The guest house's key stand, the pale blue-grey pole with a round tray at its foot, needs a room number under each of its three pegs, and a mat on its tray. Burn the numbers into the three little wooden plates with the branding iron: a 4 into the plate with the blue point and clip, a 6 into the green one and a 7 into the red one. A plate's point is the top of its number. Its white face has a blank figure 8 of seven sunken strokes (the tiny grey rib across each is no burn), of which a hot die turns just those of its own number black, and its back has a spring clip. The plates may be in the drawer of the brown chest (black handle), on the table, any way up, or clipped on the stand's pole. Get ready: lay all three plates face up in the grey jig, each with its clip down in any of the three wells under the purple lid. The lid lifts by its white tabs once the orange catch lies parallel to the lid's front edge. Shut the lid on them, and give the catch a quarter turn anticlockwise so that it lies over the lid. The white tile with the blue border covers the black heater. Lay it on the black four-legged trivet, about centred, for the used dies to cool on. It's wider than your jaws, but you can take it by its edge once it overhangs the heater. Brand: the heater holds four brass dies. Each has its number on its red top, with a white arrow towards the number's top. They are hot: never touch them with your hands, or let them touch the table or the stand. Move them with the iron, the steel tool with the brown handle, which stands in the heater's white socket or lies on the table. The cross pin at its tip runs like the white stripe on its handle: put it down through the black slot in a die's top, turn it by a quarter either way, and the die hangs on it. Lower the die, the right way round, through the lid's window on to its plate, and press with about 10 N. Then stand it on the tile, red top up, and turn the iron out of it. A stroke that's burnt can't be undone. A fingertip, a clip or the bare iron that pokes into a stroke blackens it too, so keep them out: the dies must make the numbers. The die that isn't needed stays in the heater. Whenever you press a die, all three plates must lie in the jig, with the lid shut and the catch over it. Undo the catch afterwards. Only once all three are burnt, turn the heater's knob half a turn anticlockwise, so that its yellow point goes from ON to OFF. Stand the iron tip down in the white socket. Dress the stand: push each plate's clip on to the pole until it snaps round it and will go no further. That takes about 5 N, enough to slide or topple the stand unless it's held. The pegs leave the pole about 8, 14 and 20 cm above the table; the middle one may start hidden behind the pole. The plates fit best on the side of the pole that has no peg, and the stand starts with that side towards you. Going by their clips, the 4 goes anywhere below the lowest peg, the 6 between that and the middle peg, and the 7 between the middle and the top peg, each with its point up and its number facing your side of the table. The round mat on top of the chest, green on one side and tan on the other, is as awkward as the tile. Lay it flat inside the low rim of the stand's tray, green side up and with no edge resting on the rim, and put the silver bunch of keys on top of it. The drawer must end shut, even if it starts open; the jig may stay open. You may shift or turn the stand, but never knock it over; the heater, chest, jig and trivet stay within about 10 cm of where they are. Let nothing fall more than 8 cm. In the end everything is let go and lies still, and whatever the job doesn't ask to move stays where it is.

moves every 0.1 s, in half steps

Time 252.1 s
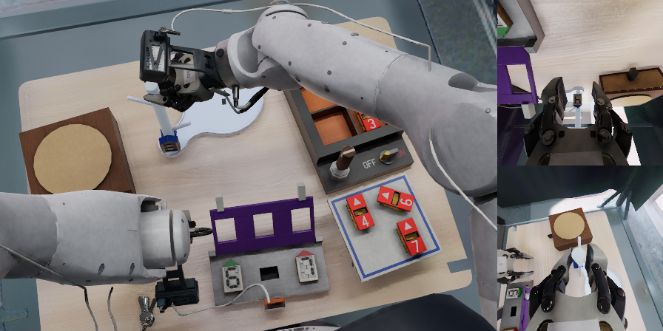C571 R459698351414551499499500600022e562628302 L465738302497597526401500487047e433608270

R499496504 L526494453478502497500e523482500
R499498504 L526494455478502497500
R499498504 L529496443472500497500
R499496504 L528496456478500497500
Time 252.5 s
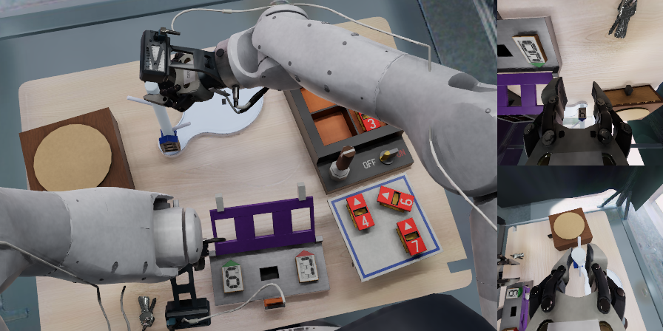C571 R459698351414551499499500600022e562628302 L471737289500600504401500488047e437606270

R499496504 L536500464476500496500
R499498504 L546506458468500496500
R499498504 L537506476478500497500
R499496504 L537510493482500497500
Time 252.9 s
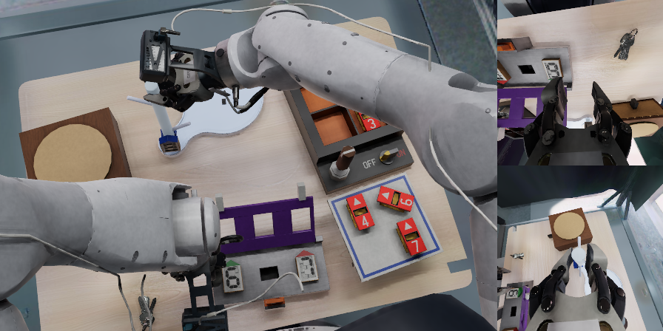C571 R459698351414551499499500600022e562628302 L479738281502599485401500488047e441608273

R499496504 L545516495478498498500
R499498504 L548518498480500497500e544532523
R499498504 L531512502488500497500e531520514
R499496504 L521510505490500499500
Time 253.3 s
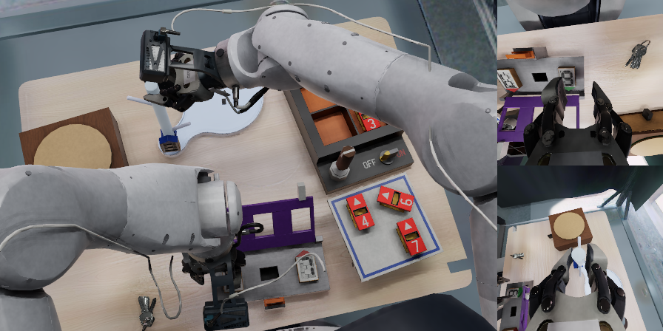C571 R459698351414551499499500600022e562628302 L486740280504596474401500488047e447613276

R499496504 L519510505490500499500
R499498504e509508504 L519510505492500500500
R499498504e509508504 L517508504494500499500
R499496504 L515506506494500499500
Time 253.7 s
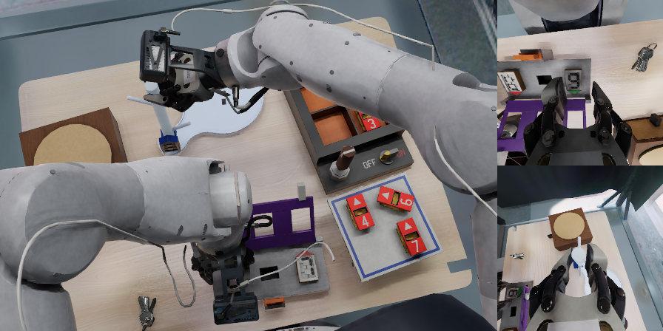C571 R459698351414551499499500600022e563629302 L490742280504594467401500487047e451617278

R499496504 L514506503494500499500
R499498504 L513506505496500499500
R501498504 L514506503496500499500
R501498504 L509504504496500499500
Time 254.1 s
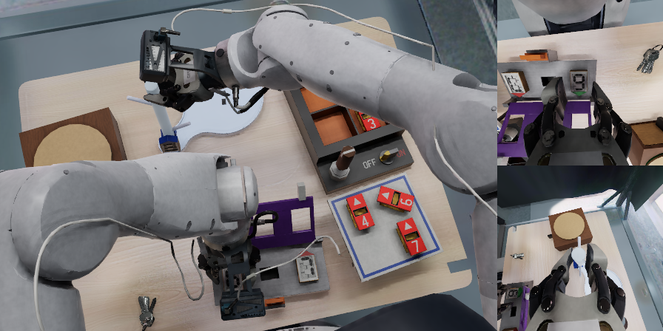C571 R459698351414551499499500600022e563629302 L493743280505593463401500487047e453620279

R499498504 L503502503
R499496504 L499502504
R499498504
R499498504
R499498504
R499498504
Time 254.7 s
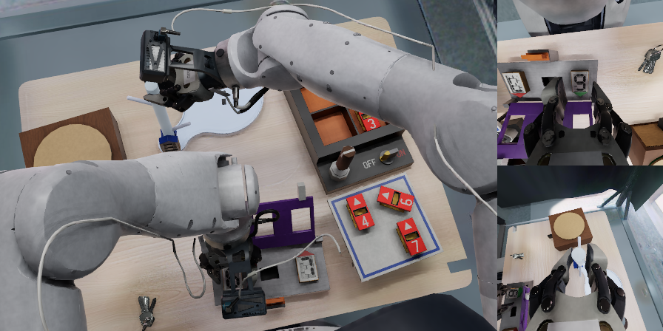C571 R459698351414551499499500600022e563629302 L493743280505592462401500487047e453620279

R499498504
R501498504
R501498504
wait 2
L500510498
L501516496
L499518496
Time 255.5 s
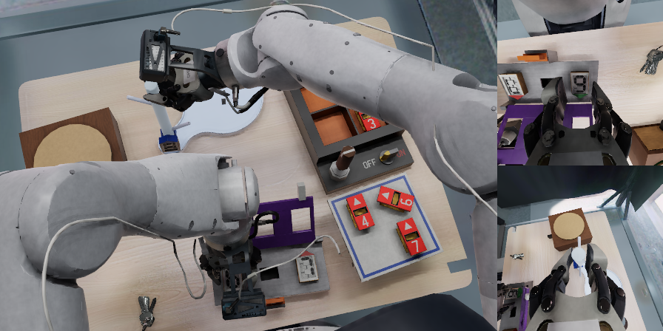C571 R459698351414551499499500600022e563629302 L493745280505592462401500487047e453622280

L499514498
L500514498
L500514498
L500514498
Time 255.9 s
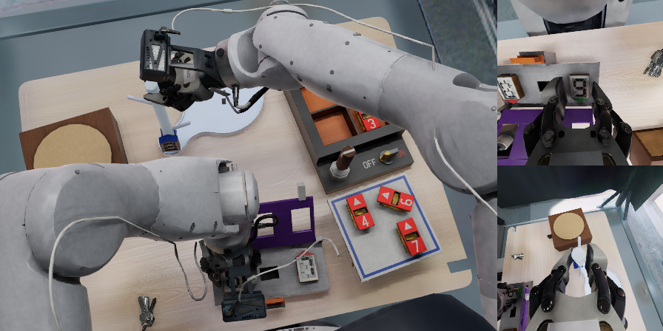C571 R459698351414551499499500600022e563629302 L493748279505592462401500487047e454624280

L500512498
L500506500502500500460
L500502500502500500460
L500500500500500500465
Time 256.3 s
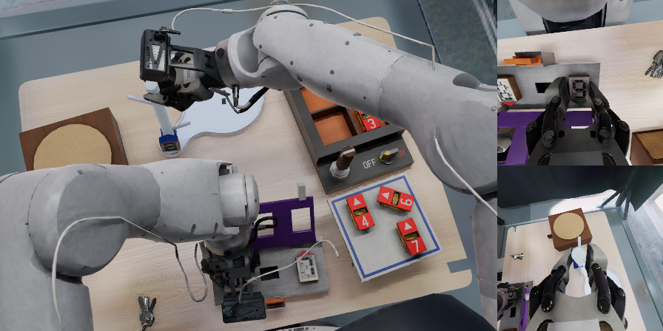C571 R459698351414551499499500600022e563629302 L493749279505593462401500487037e454625280

L500500500500500500465
L500500500500500500465
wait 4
L500488500
L500476500
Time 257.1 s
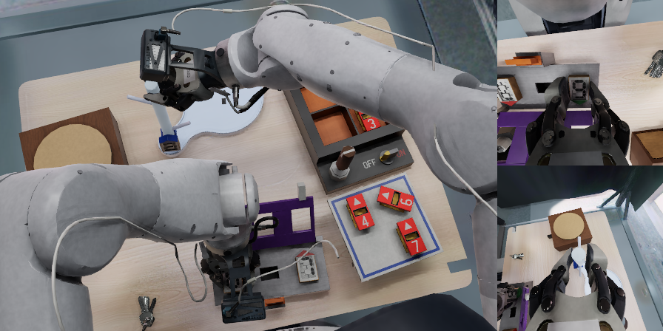C571 R459698351414551500499500600022e563629302 L493748279505593462401500487037e453623280

L492462506506500500490
L486452513512500501490
L467456523524500502490
L454464536534500503490
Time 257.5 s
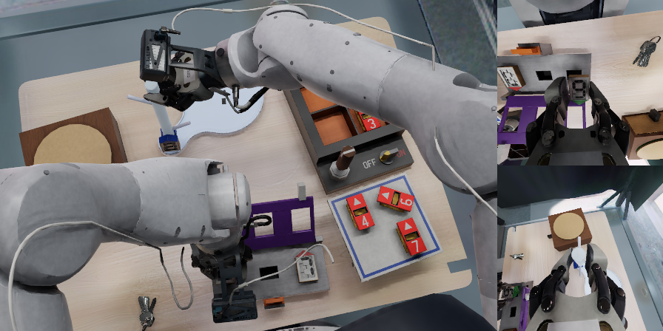C571 R459698352414551500499500600022e563629302 L490741282504596472401500488036e450615277

L449466530536500503490
L447468530538500504490
L446470532536500503490
L448472532536500503490e481456470
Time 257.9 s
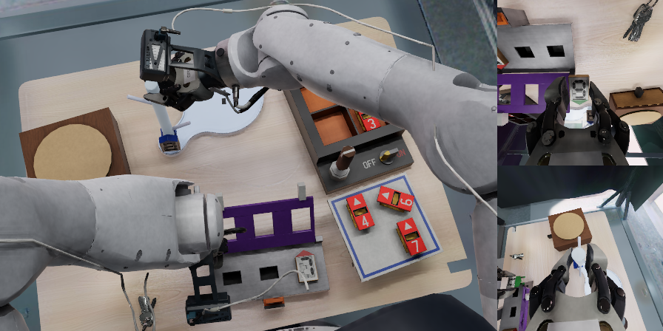C571 R459698352414551500499500600022e563629302 L479735290502600499401502488036e442605271

L453476540538500504490e490464475
L454478542536502505490
L461482548536500505490
L464484553538500506490
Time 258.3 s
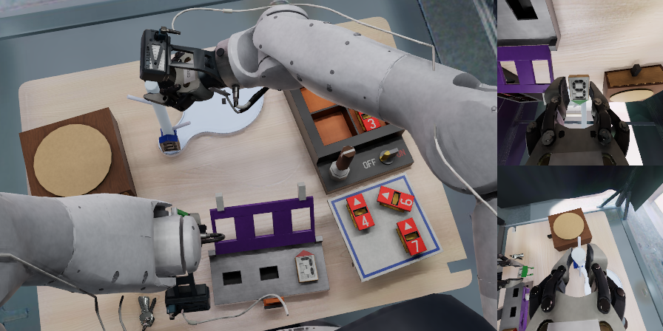C571 R459698352414551500499500600022e563629302 L470731301499595530401502490036e439600268

L468486554536500503490
L468488554536500503490
L468490554536500503490
L468492552534500505490
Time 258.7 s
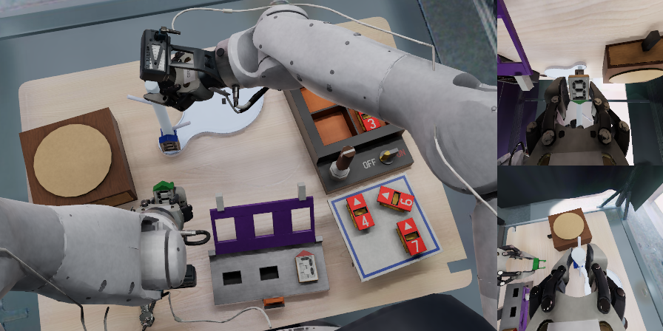C571 R459698352414551500499500600022e563629302 L464728314497583556400503491036e438603269

L472494555536500505490e506528518
L477496558536500503490
L486504556536500505490
L493508558536498505490
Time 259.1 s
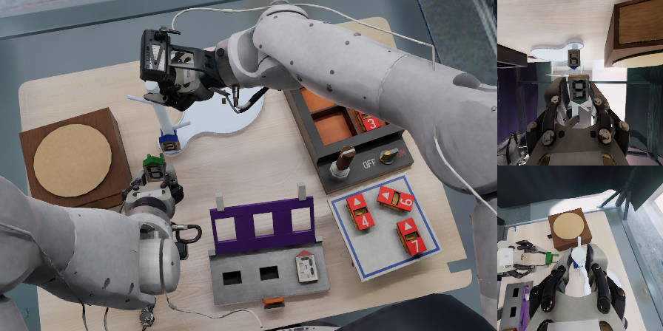C571 R459698352414551500499500600022e563629302 L460726327495564577400502491036e439611273

L500510531520500503490
L504512526516500502490
L508508535522500502490
L510512534520500501490
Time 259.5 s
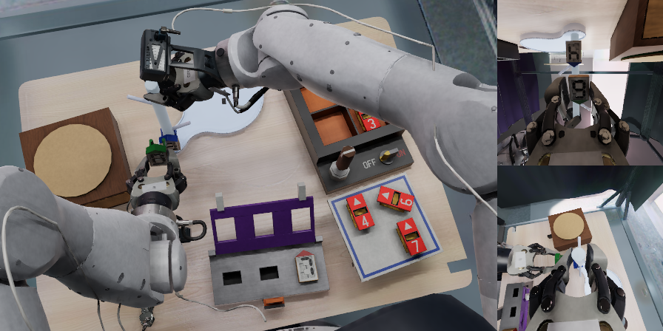C571 R459698352414551500499500600022e563629302 L460728333494552585400502491036e440621277

L509510523514500502490e517532513
L507506520512500501490e516524508
L504504517510500502490
L502504515508500502490
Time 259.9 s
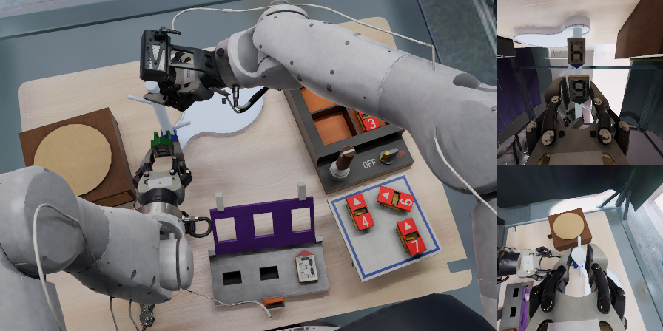C571 R459698352414551500499500600022e563629302 L462730337493545589400501492036e443626279

L503504513508500500490
L503504513508500500490
L503504513508500502490
L505502514508500502490
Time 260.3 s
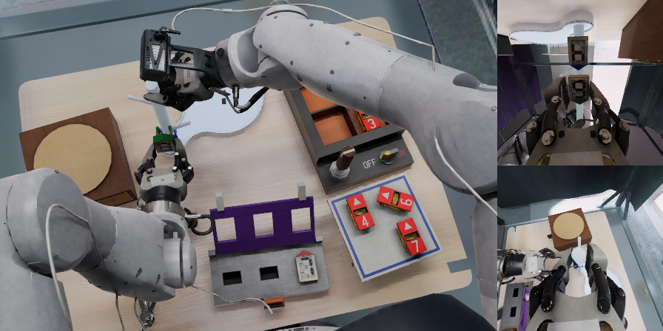C571 R459698352414551500499500600022e563629302 L463730340493540592400501492036e444630280

L502502509
hold
hold
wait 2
R500502498 L497500503
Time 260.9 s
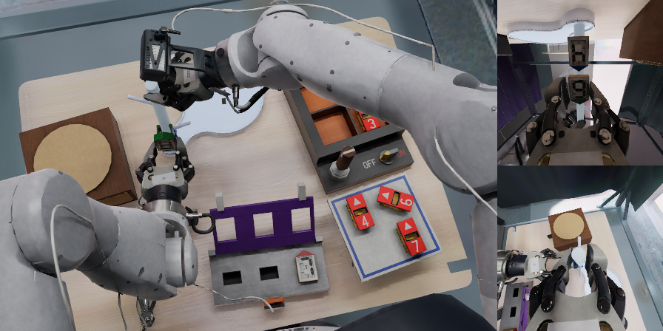C571 R459698352414551500499500600022e563629302 L463730341493538592400501492036e444631280

R500504500 L496500507
R500506500 L497502514501500502490
R500508500 L497502518
R500508498 L499500512
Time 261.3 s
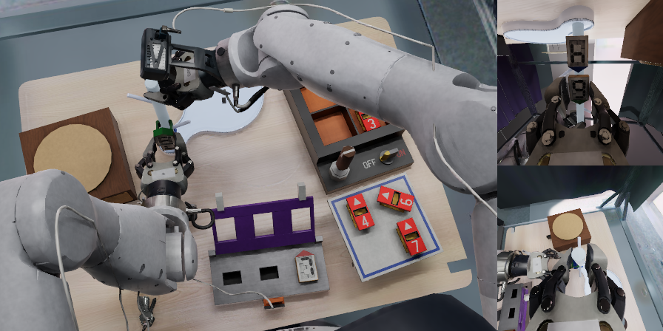C571 R459698352413550500500499600022e563630302 L462731343493538592400500492036e445632280

R499506496 L497498514
R500506494 L498498516
R500506494 L497498518
R500506494 L499496512
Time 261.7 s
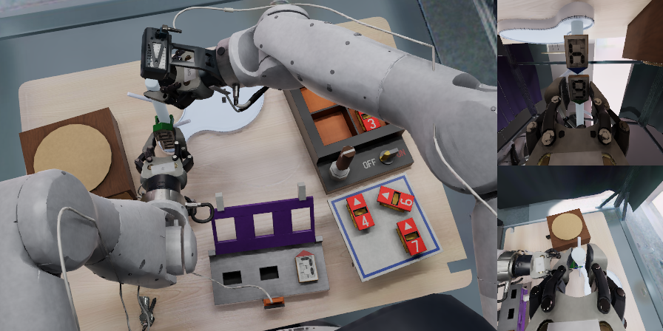C571 R459698353413550501500499600022e563630302 L462731346493538592400500492036e445632280

R500506494 L499498512
R500506492 L498498514
R500506494 L498498514
R500506492 L498500508
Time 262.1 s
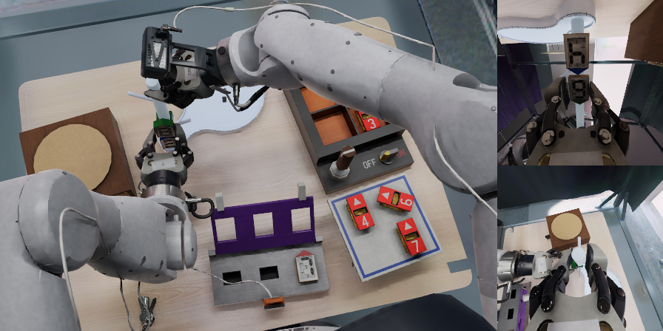C571 R460698353413550501501499600022e563630302 L462731348493538592400500492036e445632280

R499506489 L497498503
R499508489 L497498503
R499508489
R499506489
R499506489 L497498503
R499506489 L497498503
R499506489
R499508489
R499506489
R499506489
R499506489
R498506491
R498506491 L498498501500500500514
R499506489 L498498501500500500512
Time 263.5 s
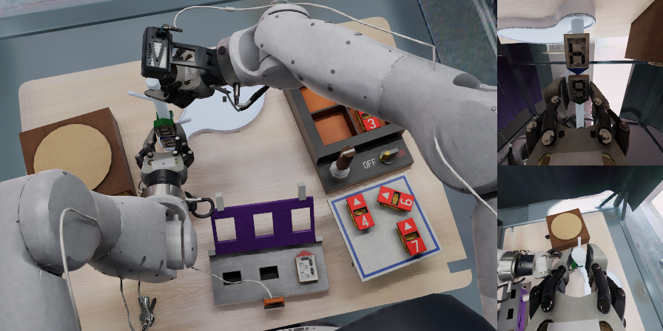C571 R460698353413550501500499600022e563630302 L462731348493538592400500492041e446632280

R499506489 L498498501500498500510
R499506496
R499506498
R499506498
R499506498
R499506498
R499506498
R500506498
R500506498
R500506498
R500506498
R500506498
R500506498
R500506498
R500506498
R500506498
R500506498
R500506498
R500504498 L502498484
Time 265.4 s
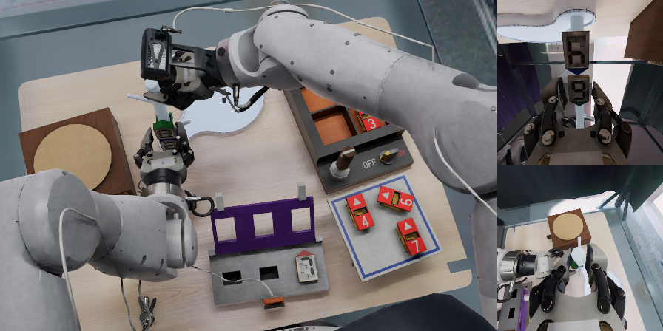C571 R459698352413550500500499600022e563630302 L462730348492538592400500491047e445631280

R500502498 L503494466
R500500498 L508488446488502499500
R500496498 L512482435478502497500
R500496498 L513478448482500497500
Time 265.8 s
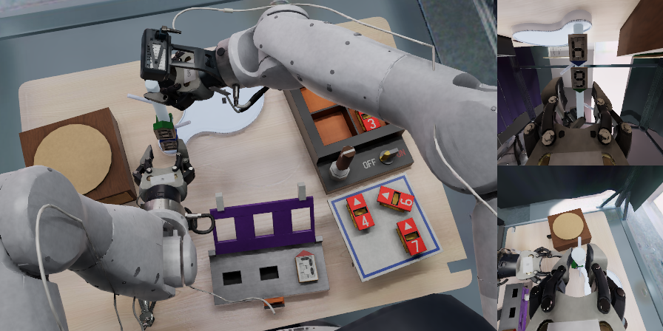C571 R459698352414550500500499600022e563629302 L463728338493544589400500492047e444625279

L514478446480500497500
L516476438474500496500
L514474444476500496500e505432479
L521476443476502498500e510436476
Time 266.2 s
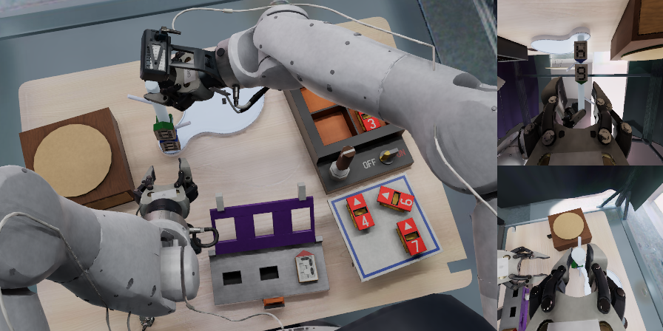C571 R460698352414551500499499600022e563629302 L466724325493561579400501491047e443612275

L524478438474502497500
L522480448478500497500
L529484450478500497500
L540490442472500497500
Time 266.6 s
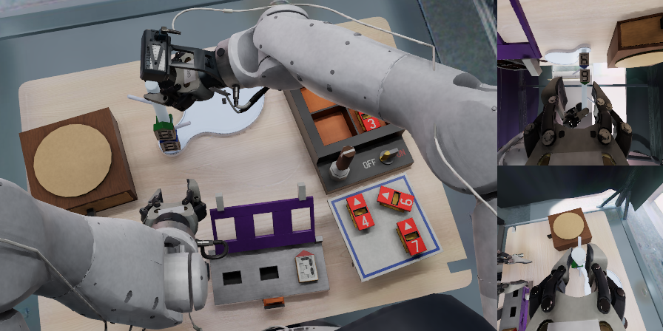C571 R460698352414551500499499600022e563629302 L469721315494572569401501490047e443603270

L537492454478502497500
L541496461480502497500
L547506452474500497500e523482491
L550504459478502497500e524486494
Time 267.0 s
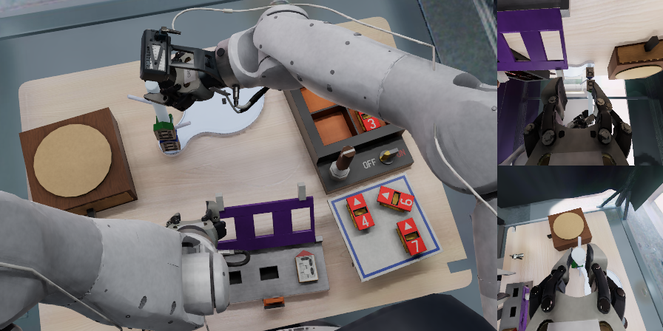C571 R460698352414551500499499600022e563629302 L478721304495584554401501489047e445598268

L551506463478502497500
L554510460474500496500
Re507508504 L553508464478500497500
Re507508504 L553510464478500497500
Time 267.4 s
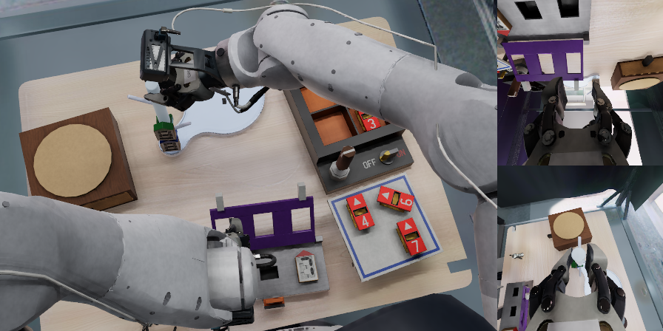C571 R460698352414551500499499600022e564630302 L488723295497593537401501489047e449598268

L558514457474500497500
L553512464476500496500
L556518473476502496500
L560526474472500497500e539524518
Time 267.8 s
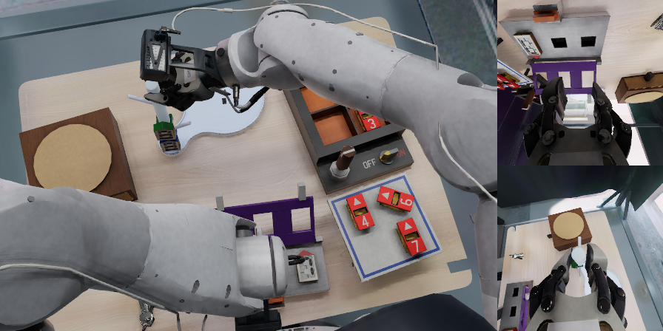C571 R460698352414551500499499600022e564630303 L497725288499598522401501489047e453600270

L552524480476500496500e537522516
L550528490478500497500
L558536492474498497500
L555534495478500498500
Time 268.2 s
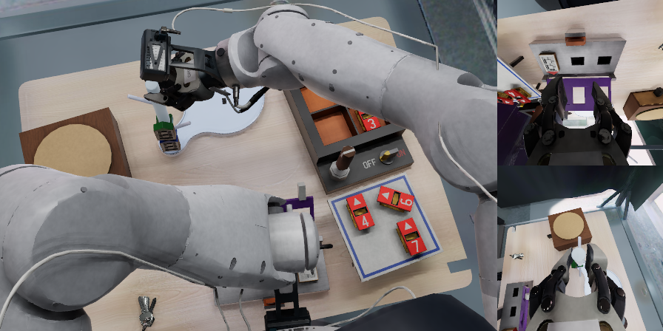C571 R460698352414551500499499600022e564630303 L508731285500600503401501488047e460606274

L553534501478500497500
L551536501476498496500
L545534503480498499500
L530526504485500500500
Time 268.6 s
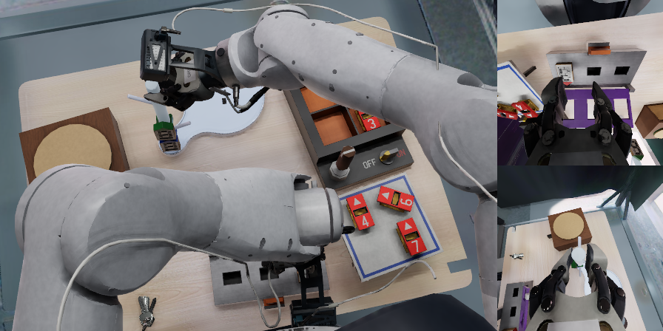C571 R460698352414551500499499600022e564630303 L519737284502599486401501488047e467617278

L526522504490500499500
L522520503490498499500
L518518501492498500500
L514516502494500500500e502530507
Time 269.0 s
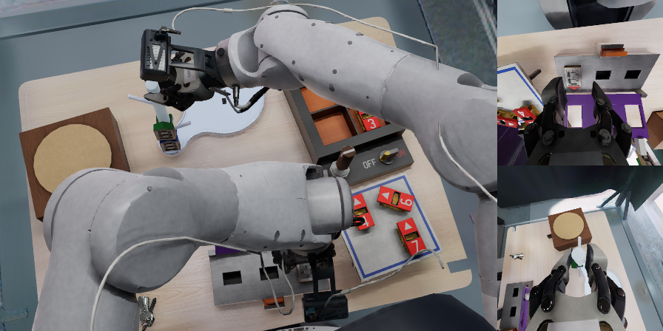C571 R460698352414551500499499600022e564630303 L523741285502598480401500487047e471622278

L511514499494500499500e498530508
L516510496492500498500
L515508500494500499500
L512512501494500499500
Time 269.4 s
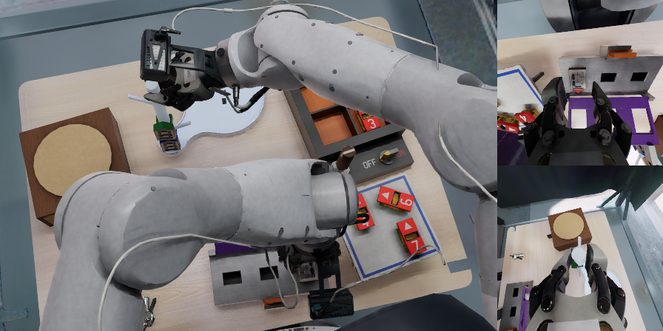C571 R460698352414551500499499600022e564630303 L526742285504597475401500487047e472626279

L506512500
L504508501
hold
hold
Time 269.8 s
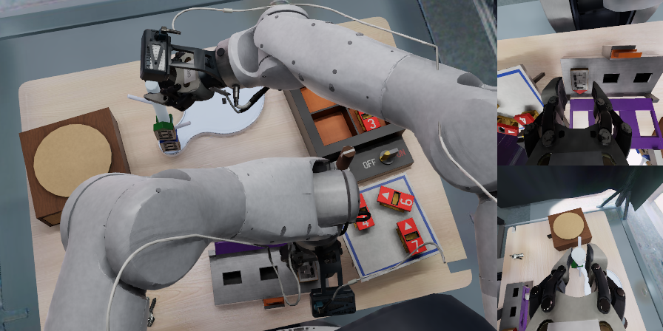C571 R460698352414551500499499600022e564630303 L527743285504597474401500487047e472628279

hold
hold
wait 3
L500508498
L500516498
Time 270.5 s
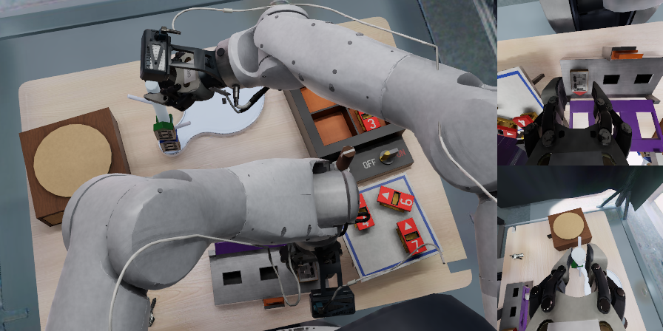C571 R460698352414551500499499600022e564630303 L527744285504596474401500487047e473629279

L500518498
L500514500
L500514500
L500514500e490524506
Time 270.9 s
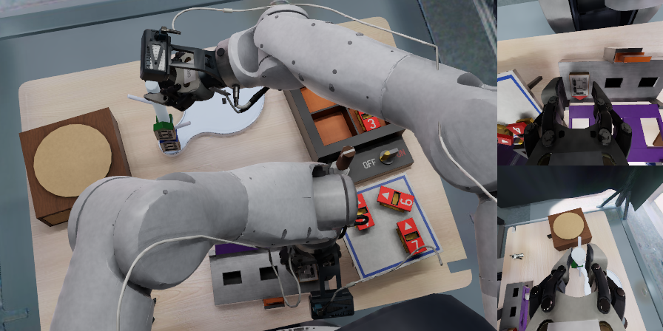C571 R460698352414551500499499600022e564630303 L527747285504596474401500487047e473631280

L500514498e488524505
L505508497
L502502499498500500460
L501500502500500500460
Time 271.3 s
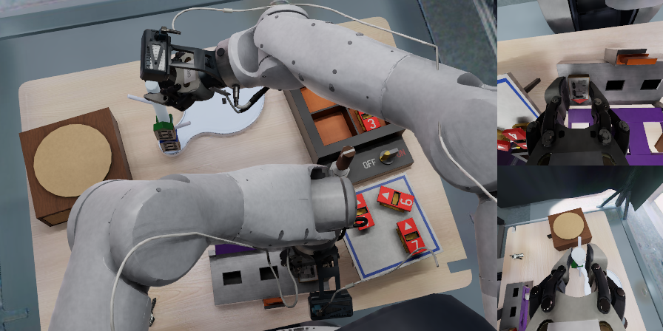C571 R460698352414551500499499600022e564630303 L527749284503596473401500488036e472634280

L500500502500500500465
L500500500500500500465
L500500500500500500465
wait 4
L500488500
